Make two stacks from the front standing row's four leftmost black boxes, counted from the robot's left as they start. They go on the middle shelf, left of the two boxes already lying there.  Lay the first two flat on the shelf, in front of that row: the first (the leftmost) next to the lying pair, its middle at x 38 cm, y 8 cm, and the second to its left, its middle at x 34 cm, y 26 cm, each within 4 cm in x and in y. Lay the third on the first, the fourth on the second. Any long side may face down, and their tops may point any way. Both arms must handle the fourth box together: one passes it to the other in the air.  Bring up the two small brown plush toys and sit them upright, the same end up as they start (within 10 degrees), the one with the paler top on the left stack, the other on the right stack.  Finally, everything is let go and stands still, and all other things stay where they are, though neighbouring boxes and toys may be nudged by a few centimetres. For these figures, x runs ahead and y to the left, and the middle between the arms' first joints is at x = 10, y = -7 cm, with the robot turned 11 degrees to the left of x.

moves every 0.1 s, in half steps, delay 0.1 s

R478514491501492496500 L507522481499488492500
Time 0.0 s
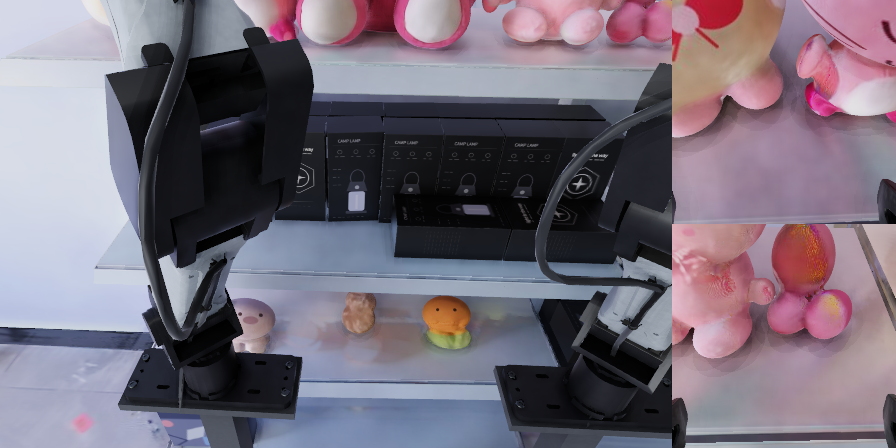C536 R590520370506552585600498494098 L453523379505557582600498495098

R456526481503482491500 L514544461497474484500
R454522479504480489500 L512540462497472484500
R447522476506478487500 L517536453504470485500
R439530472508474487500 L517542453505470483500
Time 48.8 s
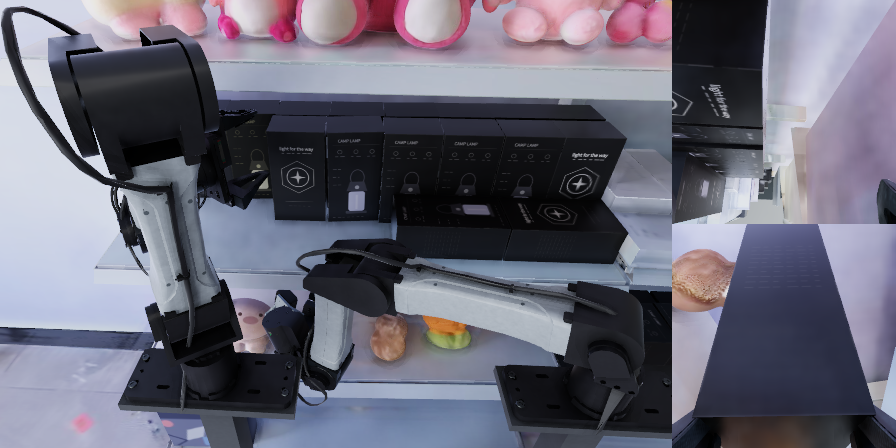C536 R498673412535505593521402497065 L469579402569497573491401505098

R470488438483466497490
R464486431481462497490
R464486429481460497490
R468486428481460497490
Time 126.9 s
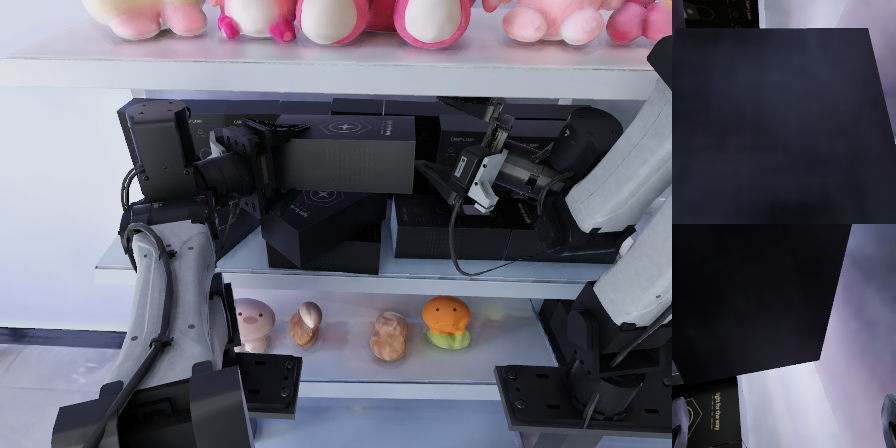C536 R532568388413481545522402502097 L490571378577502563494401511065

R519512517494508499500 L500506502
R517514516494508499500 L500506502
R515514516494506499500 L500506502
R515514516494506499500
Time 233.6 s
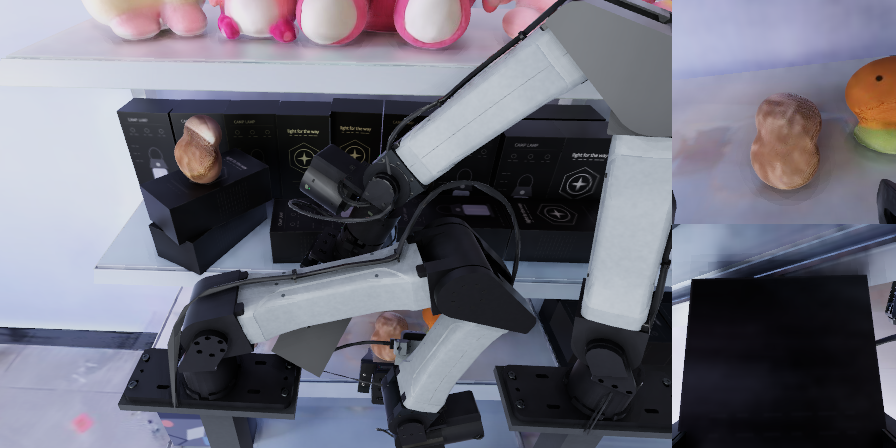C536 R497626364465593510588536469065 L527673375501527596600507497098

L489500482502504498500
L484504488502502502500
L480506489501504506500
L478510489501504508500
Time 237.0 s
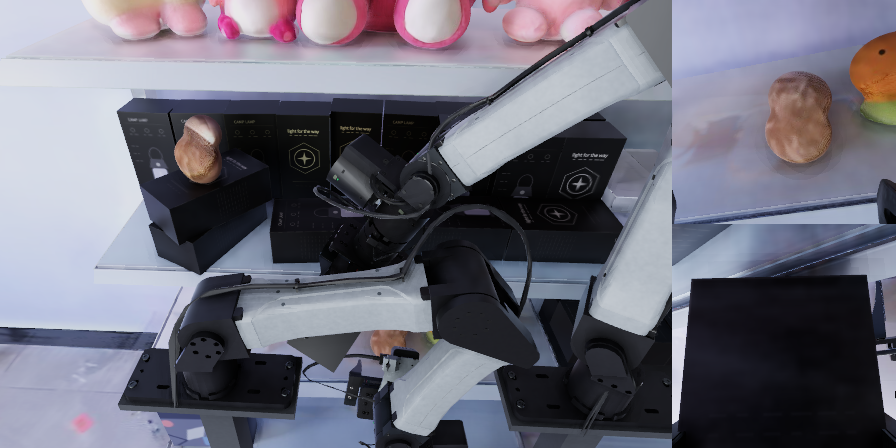C536 R502620364459589518584545469065 L522676370504526596599512493098

R481464519506506511490
R483468517506506511490
R484474515506504509490
R486480512503502506490
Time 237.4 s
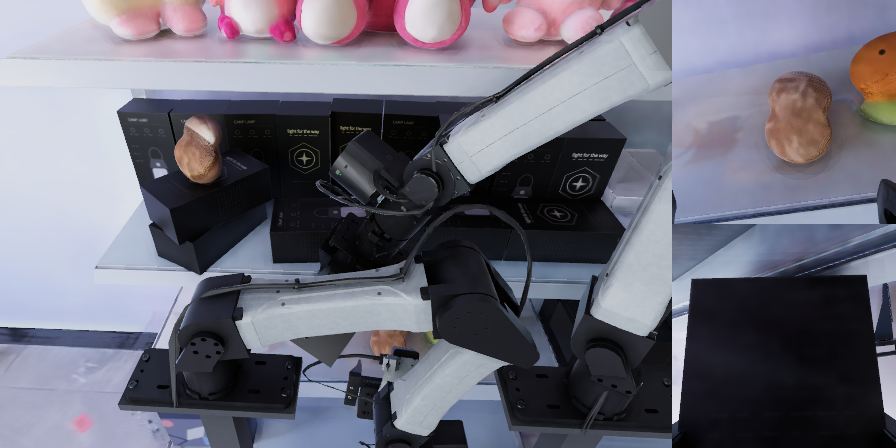C536 R501618365456587521582548468065 L522676370504526596599512493098

R489486510
R489488508
R494494503
hold
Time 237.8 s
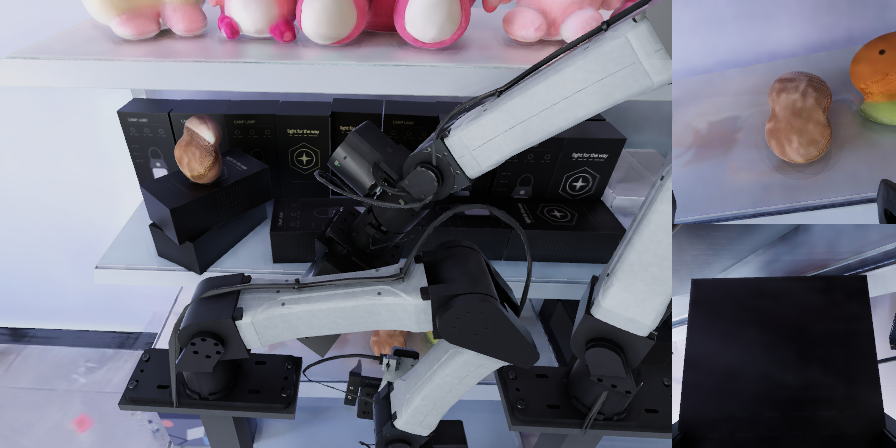C536 R499615367454586522580551469065 L522676370504526596599512493098

R502504498
hold
hold
hold
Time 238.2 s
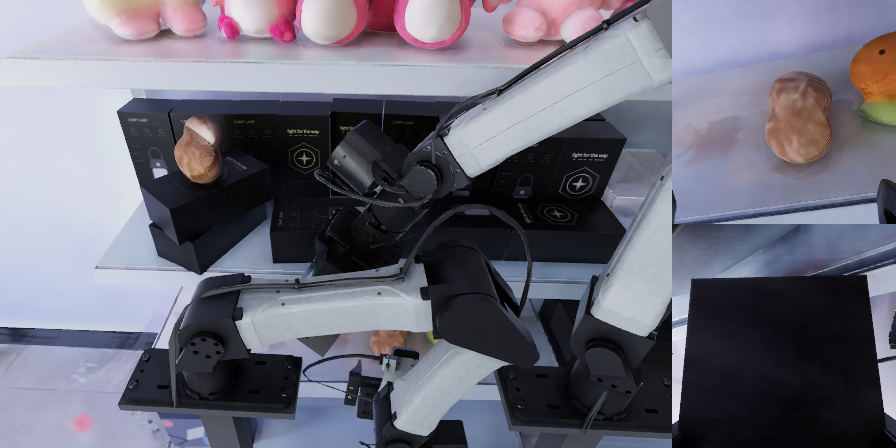C536 R500615367455586522580550468065 L522676370504526596599512493098

hold
R500504498
R505492505505504503490
R512478510510506509490
R516468514514510514490
R521462517517512516490
R531472513516512512490
R534482511514512510490
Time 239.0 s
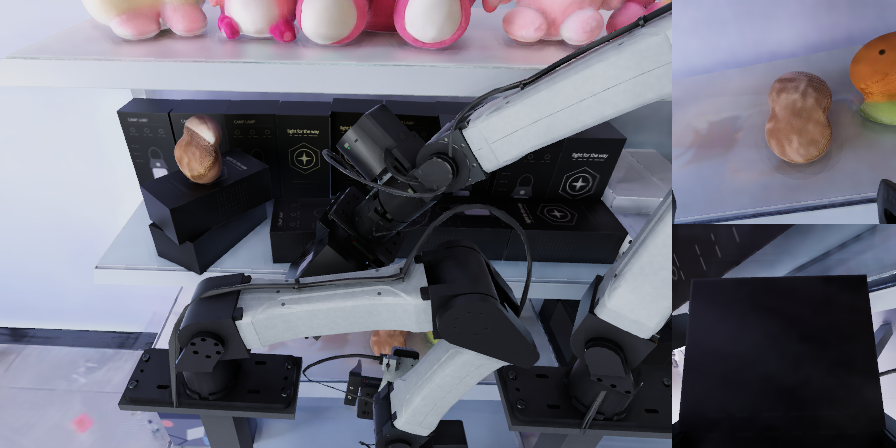C536 R500607370448579531574560470065 L522676370504526596599512493098

R538484512516514510490
R539482514518516511490
R540482512518516513490
R542486509520516513490
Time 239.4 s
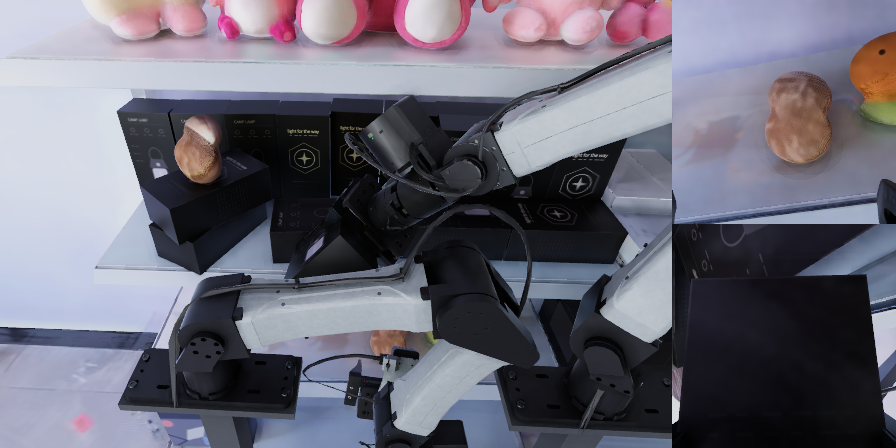C536 R503602373443571541567569472065 L522676370504526596599512493098

R533484503519514515490
R524482500519512515490
R517478503517512516490
R516476510517514516490
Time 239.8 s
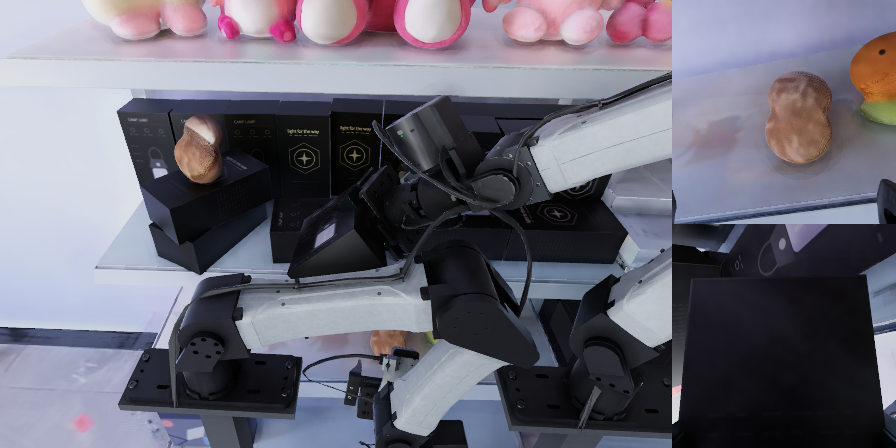C536 R506597374439560552557578476065 L522676370504526596599512493098

R514476512516514514490
R514476512516514514490
R512486510514512510490
R512498510511512508490
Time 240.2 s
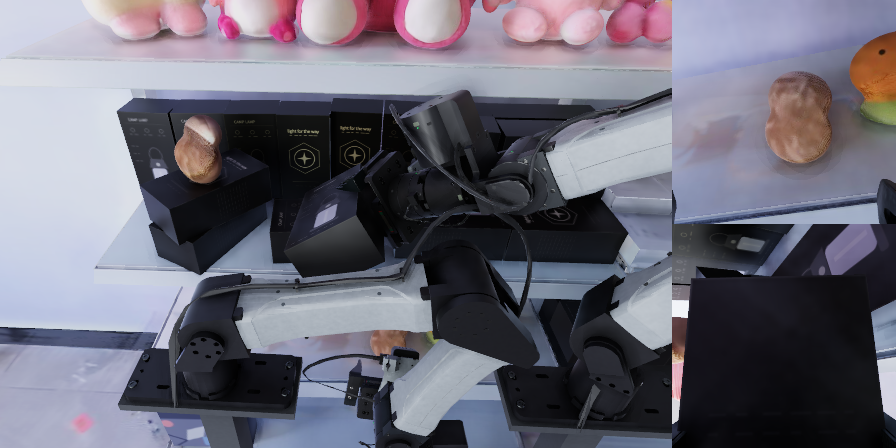C536 R506590377437549560549585481065 L522676370504526596599512493098

R511508504507508505490
R512516498504506501490
R511518494
R509518494
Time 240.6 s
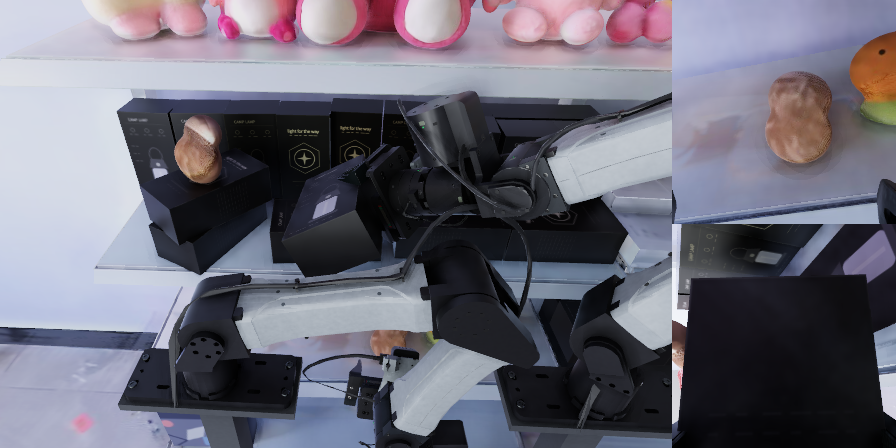C536 R506589379438546563546587482065 L522676370504526596599512493098

R509516494
R507516493
R507514493
R503504495
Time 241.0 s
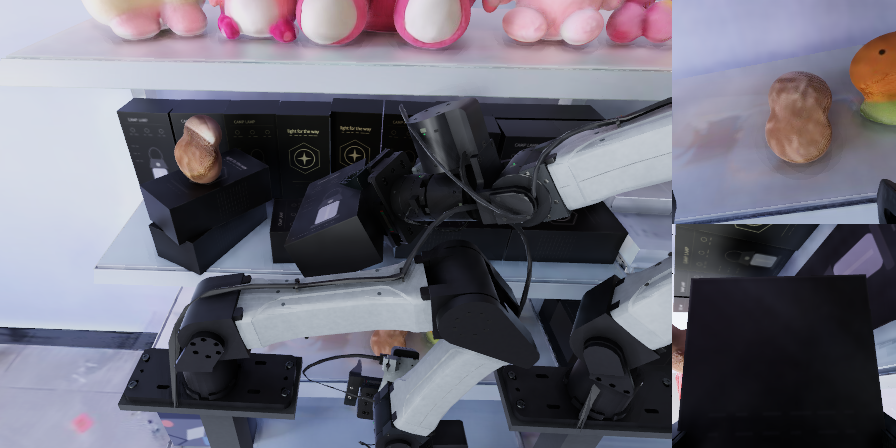C536 R507592378439547564547586482065 L522676370504526596599512493098

hold
R500496500
hold
hold
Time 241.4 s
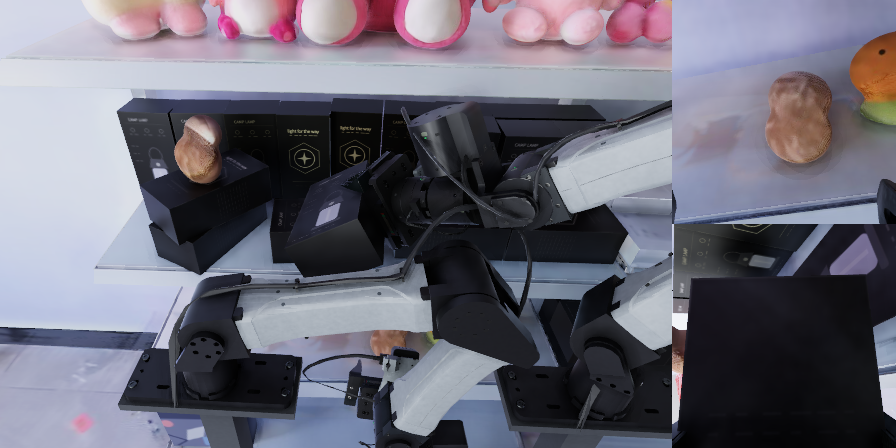C536 R507591378439546565546587482065 L522676370504526596599512493098

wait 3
R503500516502508502490
R505502534507514505490
R508508549509520503490
R512526559506524497490
